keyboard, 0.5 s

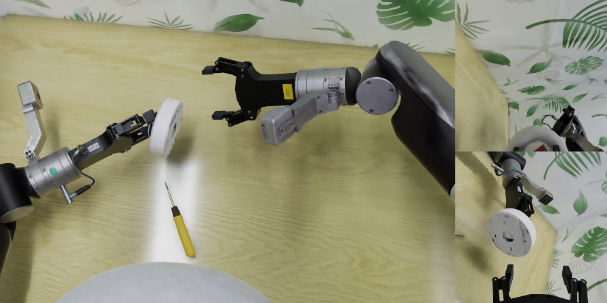R -17 912 365, -93 36 10, -19 -68 71, 69. L -131 968 333, 88 -3 47, -1 -100 -5, 47. Camera 1105, 0 96 28, 100 0 0

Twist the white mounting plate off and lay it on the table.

L> d12 r15 w16 k10 q5 l11 x44
